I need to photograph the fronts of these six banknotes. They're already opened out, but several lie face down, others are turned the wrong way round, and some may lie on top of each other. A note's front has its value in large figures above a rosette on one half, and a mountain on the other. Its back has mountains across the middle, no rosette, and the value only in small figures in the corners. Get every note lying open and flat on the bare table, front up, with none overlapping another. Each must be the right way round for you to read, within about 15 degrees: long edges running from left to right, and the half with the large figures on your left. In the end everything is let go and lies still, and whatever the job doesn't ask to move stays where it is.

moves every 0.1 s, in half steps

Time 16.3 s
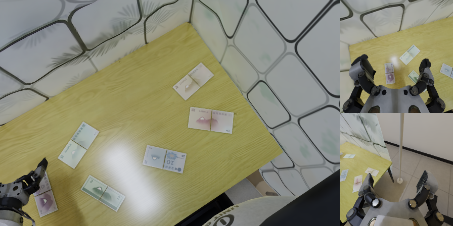C577 R588653373415530543546505589121e647601273 L396676261478558578596499527120e465669156

R490512487502500497500
R478522476506500495500
R453548444498496489500
R434566422492494484500
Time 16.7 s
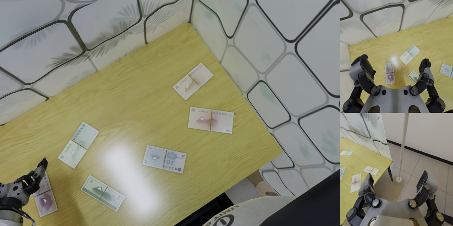C577 R582659367416534543546500589121e648598272 L396676261478558578596499527120e465669156

R423574406487490477491
R422572405483490472491
R420568406483488467488
R419564405482486464493
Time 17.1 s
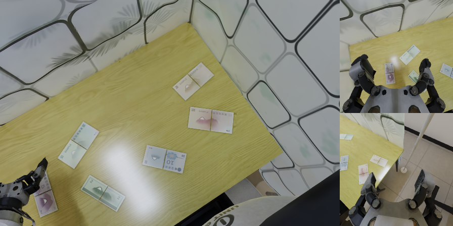C577 R567674349424557533540501591109e648595271 L396676261478558578596499527120e465669156

R419560408482486461489
R416560408482486461492
R417558411483486459489
R418558410484484458493
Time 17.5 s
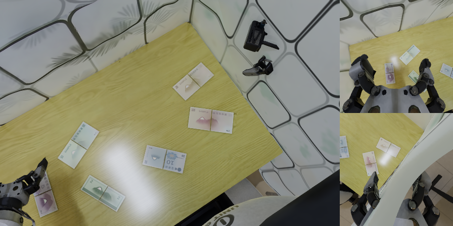C577 R553687331445582518533501594096e645606276 L396676261478558578596499527120e465669156

R416556413486484456491
R413554416486484456494
R410556416486484459494
R412560418489486459500
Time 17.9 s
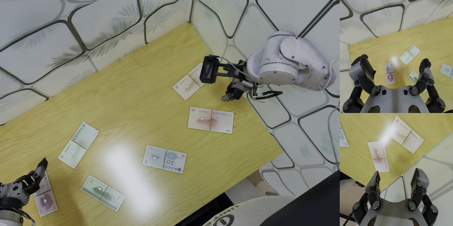C577 R539700315475597505524501597088e629634286 L396676261478558578596499527120e465669156

R418568420489486459500
R421572419490486460500
R436572436493490472500e386514544
R454568455499492482500
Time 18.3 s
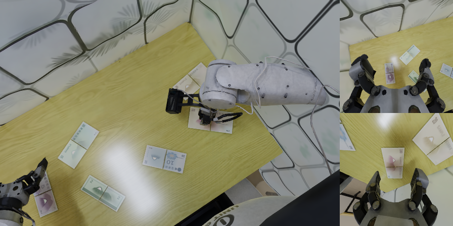C577 R525715300499600499517502599087e605645294 L396676261478558578596499527120e465669156

R476552479500496490500
R488536486e476492512
R498518499e493484512
R504504505
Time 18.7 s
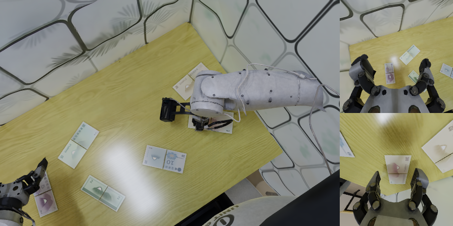C577 R523721298502600498515502599087e599646295 L396676261478558578596499527120e465669156

R502500504
hold
hold
R503506502
R503512502
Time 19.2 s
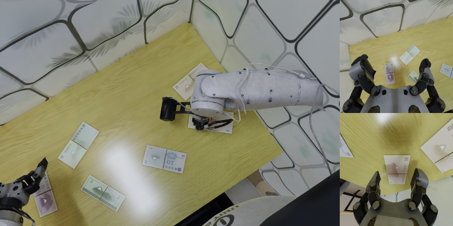C577 R523721298501600498516501599087e599645296 L396676261478558578596499527120e465669156

R506514502
R506514499500502500500e499478514
R504516501e497472518
R507512508
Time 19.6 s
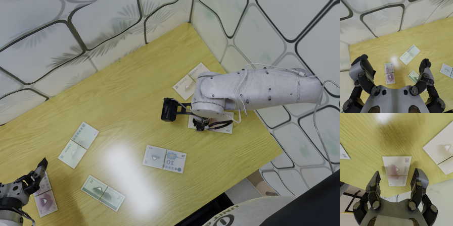C577 R523724298501600498516501599087e599643297 L396676261478558578596499527120e465669156

R505510504
R504512501
R504514501e496486509
R503512500e493480512
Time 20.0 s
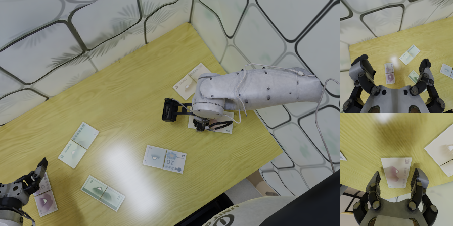C577 R524727298501600498517502599087e598642298 L396676261478558578596499527120e465669156

R502504504
R500502503
R501504498
R500506497
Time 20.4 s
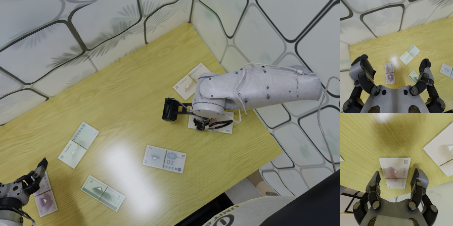C577 R524727299501600499517501599087e598640299 L396676261478558578596499527120e465669156

R500506497e493486510
R500506497e492484511
R499502502
R497504500
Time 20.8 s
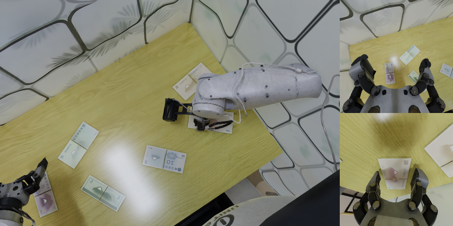C577 R525728299501600499517501599087e597638300 L396676261478558578596499527120e465669156

R497504498
R500504497
R500506497
R500506497e492488507
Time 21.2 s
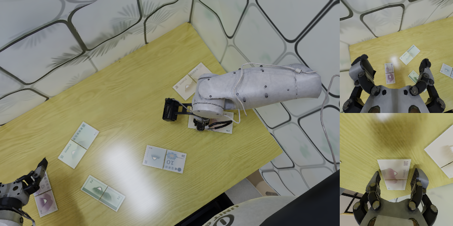C577 R524729299501600498517501599087e597638300 L396676261478558578596499527120e465669156

R498506496e491486508
R498504499
R500500500
hold
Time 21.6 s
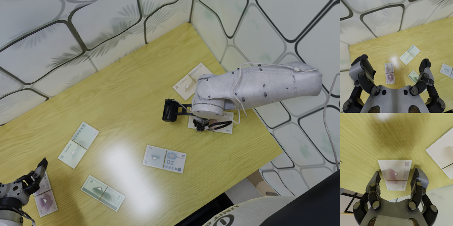C577 R524729299501600498517501599087e596637301 L396676261478558578596499527120e465669156

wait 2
R500500500500500500494
R500498500500500500494
R500498500500500500477
R500500500500500500480
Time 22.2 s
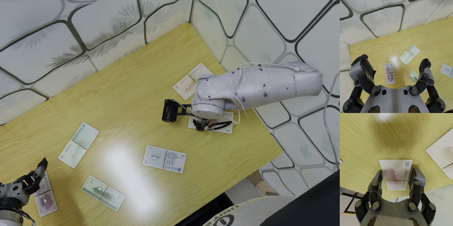C577 R524729298501600498516502599072e596636301 L396676261478558578596499527120e465669156

R502500501500500500487
R503500502501500498495
R503500502501500498495
R503500502500500500495
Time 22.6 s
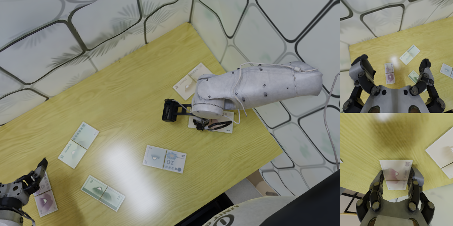C577 R524729299501600499516501599068e596636301 L396676261478558578596499527120e465669156

R502502501500500500505
hold
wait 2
R500480500 L518504506
R498460499 L536510510500502500500
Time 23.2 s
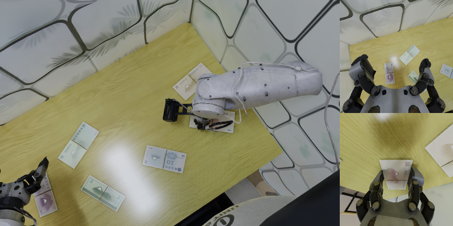C577 R525727299502600499517501599068e597635301 L397676262478558578596500527120e466669156

R487418497502494511500 L578520519500514500500
R478386496503490522500 L606528526500522500500
R470390493503480545500 L624532532501534498491
R467408490504470564500e614454476 L625532530503542500491
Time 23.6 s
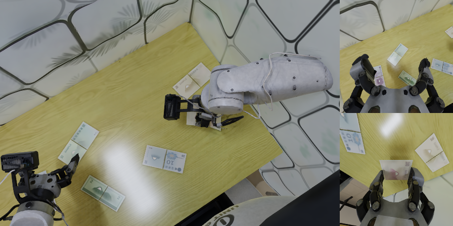C577 R520708298479598499505502600068e608628301 L419681269493557582600500509116e471669153

R477432487499470570500e622460459 L622530528503546500488
R479444489497470570500 L619532525500550500493
R481460488492470570500 L615530525501554498490
R481466485488470569500 L611526527501554498493
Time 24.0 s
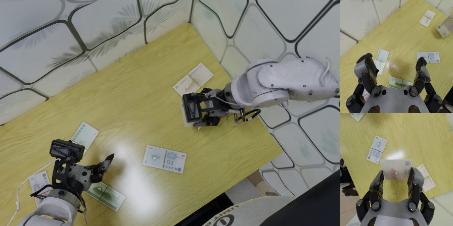C577 R513697295433573485480501598068e627623293 L444686275523556580596500472103e468669153

R483476489482470567500 L608526527501554498491e431486515
R482482491477470566500 L609526528503556500494e418484525
R479488491475472559500 L606532526500558500493
R475492486472472557500 L609530528501558498500
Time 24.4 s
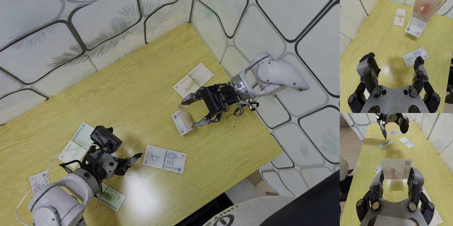C577 R509692292414531459457501591068e625628293 L469692281553554565578499437094e456666159

R474494488475476546500 L607528531501552498500
R476500489479482534500 L610530534501550498500e421470580
R477498490487490520500 L594534529502536501500e441474571
R479500491492494511500 L573538526499522504500
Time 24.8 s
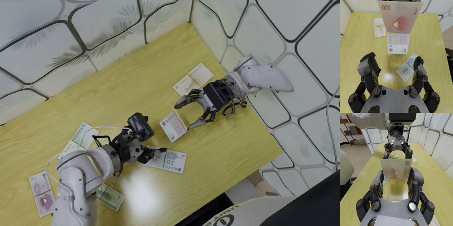C577 R504692290415507448447502585068e614637295 L490698288570553548556500417093e446664173

R488496493496496505500 L555526520499510502500
R495498496 L536514515
L514508508e483490512
R498496499 L505502504e477486507
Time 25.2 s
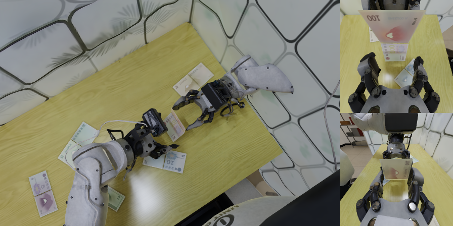C577 R504692289416506447447502585068e612638295 L497700290572553546554500416093e447664177

R498496499 L496502499
R498496499
R497496500
R497496500
R497496500
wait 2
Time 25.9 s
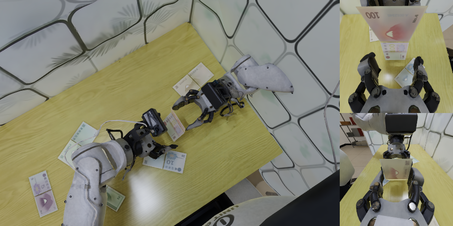C577 R503691289416506446446502584068e612638295 L497700290571553546554500416093e446663178

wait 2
L514514511501502496500
L529526522503502492500
L534528521502500494500
L528522516501500496500e487490523
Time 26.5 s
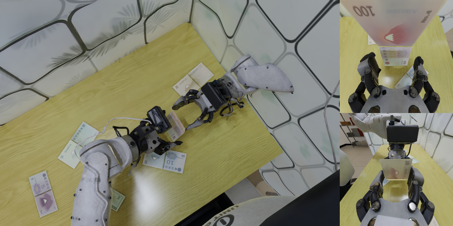C577 R503691289416505446446502584068e612638295 L502704294574549547554499416093e449664181

L516512509501500498473e468480519
L503510500500502503473
L501502498500502500482
L501500498500502500492e492494504
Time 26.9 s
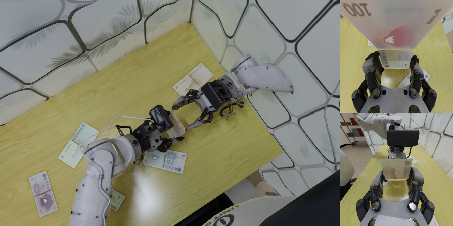C577 R503691289416505446446502584068e612638295 L503705295574549547554499416074e445662183

L501502498500500500492
L501502498500500500492
hold
hold
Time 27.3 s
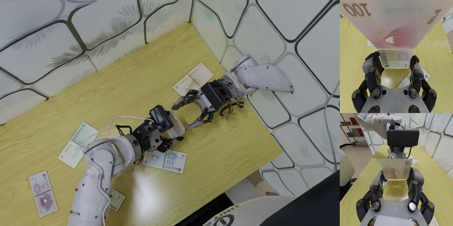C577 R503691289416505446446502584067e612638295 L503705295574549547554499416074e444661183

R500500500502502501522
R502498501502502501522 L503500500
R517500508500500500516 L486492492e468480499
R529502517 L465484486e453468492
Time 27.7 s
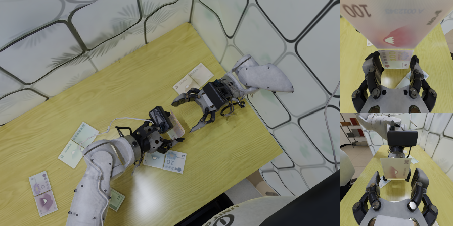C577 R505691290416505446446501584089e614637295 L501705293574548546554499416074e442660184

R550506533508502486500 L432492491487502527490
R566508543518502473500 L417498497474500548490
R555504537526502459500 L422498511468502559490
R536502525532500451500 L431510515464502563490e480452588
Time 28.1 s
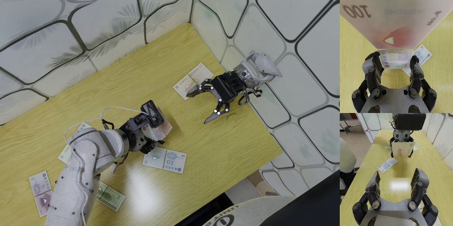C577 R516694297420532450448503585089e622629294 L486709292553579532554498416074e435652190

R523494513529498459500e529442502 L443518522463502565490e502454610
R519494515525500467500e518452503 L442524523463502568490
R519500512516500479500 L446534524465502562490
R516496512507500490500 L451544525467502553490
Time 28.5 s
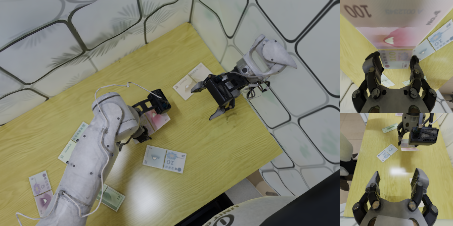C577 R520693299429554455447501585089e626621294 L475719295512599508553500415074e440645211

R512502507 L459554521480500533490e541468574
R505500504 L468558519492500514490e524476544
L471544508498498506490
L488528503
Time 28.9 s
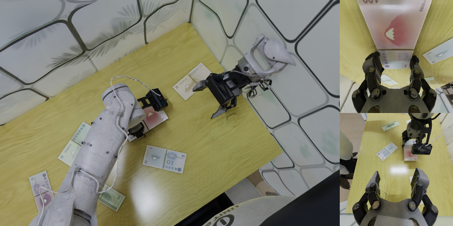C577 R520693300430556456447502585089e626621294 L470729298502600502553501415074e446642220

L497512500
L501506498
hold
hold
hold
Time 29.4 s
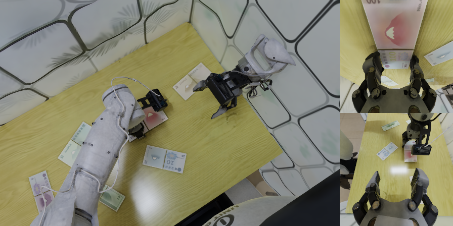C577 R521693300430556456447502585089e627620294 L470730298502600502553501415074e446642220

L499498502499500502514
L499498502499500502511
L494480501500500500508
L488464499
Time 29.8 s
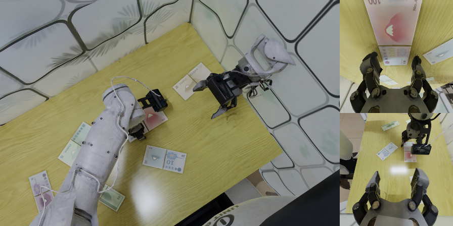C577 R521693300430556456448502585089e627620294 L469728297501600501553500415084e445641219

L448446496502488501500e450464487
L416438488502476501500e434454477
L378452485502466504500
L379472483502458501500
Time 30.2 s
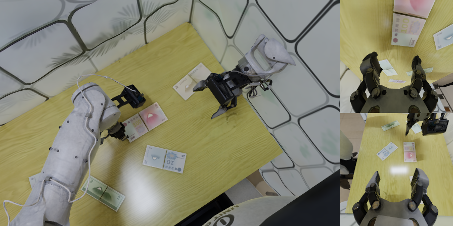C577 R521693300430556456448502585089e627620294 L452719295501600502568501427084e435636215

L377498479500456500500
L377512479500458500500
L401534482499468502500e487492490
L425550483499478502500e500500503
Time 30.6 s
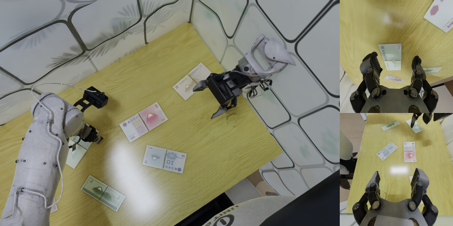C577 R521693300430556456448502585089e627620294 L429723291501600502584501446084e430634210

L457544490499490502500
L481534495
L500520497
L501508496
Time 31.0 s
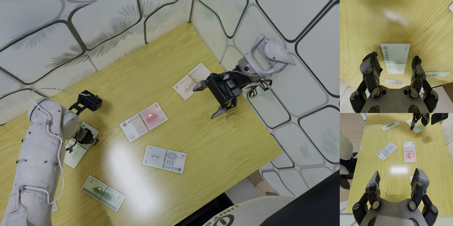C577 R521693300430556456448502585089e627620294 L425729291500600502586501448084e431635211

hold
hold
L500506500
L500510503
L503508502
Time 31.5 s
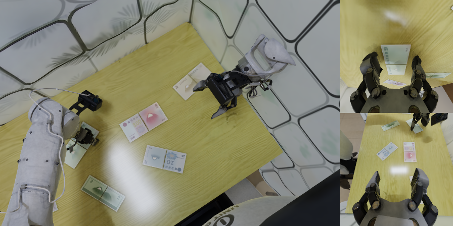C577 R521693300430556456448502585089e627620294 L425730291500600502586501448084e432635212

L503506500
L500506500
L500508500
L501506498
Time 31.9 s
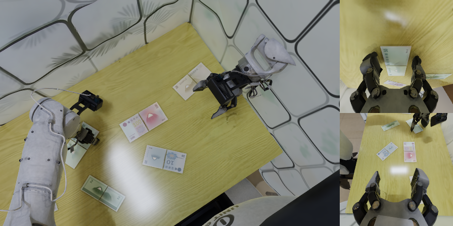C577 R521693300430556456448502585089e627620294 L425731291500600502586501448084e433636212

L501506498
L501506498
L501506498
L501506498
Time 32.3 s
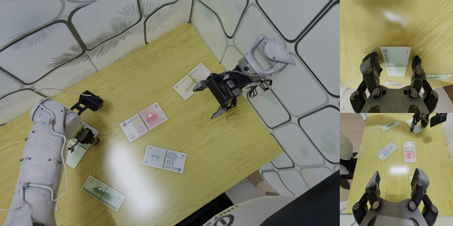C577 R521693300430556456448502585089e627620294 L425731291500600502586501448084e433636212

L500500500
hold
hold
hold
L500500500500500500490
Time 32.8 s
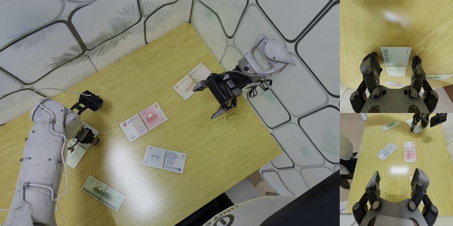C577 R521693300430556456448502585089e627620294 L425731291500600502586501448083e433636213

L500500500500500500490
L500500500500500500474
L501500498500500500479
L502502497500500500486
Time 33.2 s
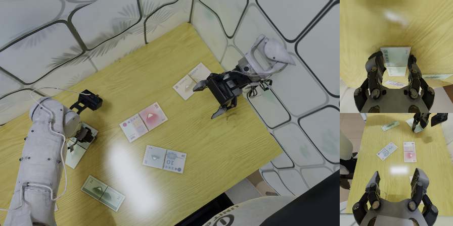C577 R521693300430556456448502585089e627620294 L424730292500600503586502448062e433636213

L502502497500500500494
L502502497500500500494
L501502498500500500494
L501502498500500500504
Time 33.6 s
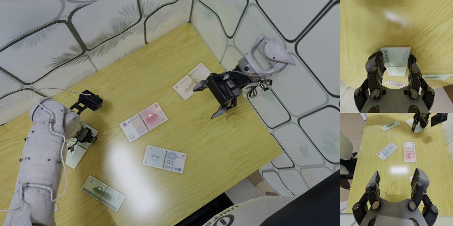C577 R521693300430556456448502585089e626621294 L425730292500600503586502448062e432636212

hold
R482504497 L501482498498500499500
R466508492 L502462497
R429512481 L515418504509504494500
R403516476 L527384508520508490500
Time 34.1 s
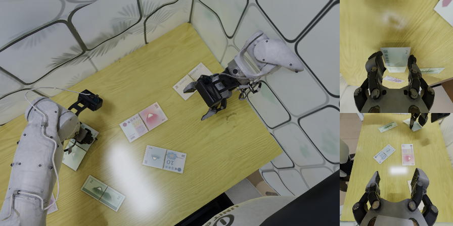C577 R511695299429556457448501586089e620623297 L428721290503600504585499447062e428633206

R385516470 L540386508538514476500
R381516472 L552404504552518464500
R379518471 L552430492556520460500
R380520469 L554446488556522457500
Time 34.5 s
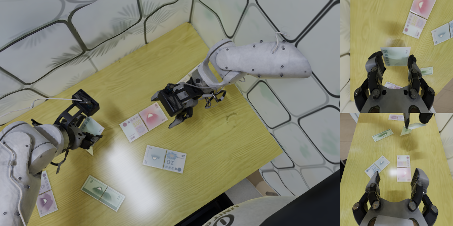C577 R487699294430556456448501585089e602629303 L439701291531588537577500436062e418630186

R401524468 L554458488554522453500
R420526469 L551466489550520450500
R449524478 L551474489547520448500
R468518483 L548478489547520445500
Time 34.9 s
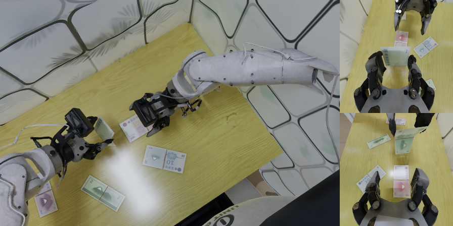C577 R474703289430556456448502585089e589634303 L451691289565552556565500424062e419635175

R488510493 L550484493542518444500
R495504496 L554484496539518442500
L548488499532516449500
L543492500526514457500e524524564
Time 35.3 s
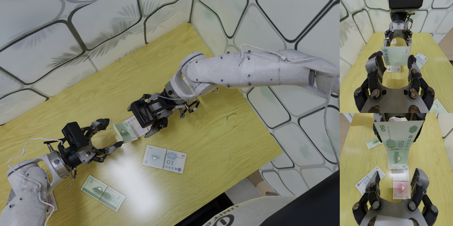C577 R473704288430556456448502585089e588635303 L461686287583511555555499417062e425644180

L533500503514508475500e511506548
L520504507505504494500
L508494509
L502494507
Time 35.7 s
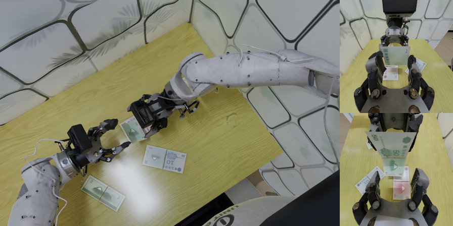C577 R472704288430556456448502585089e587635303 L465687287585502553553498415062e426645185

L498496506
L498496506
L498494503
L498496503
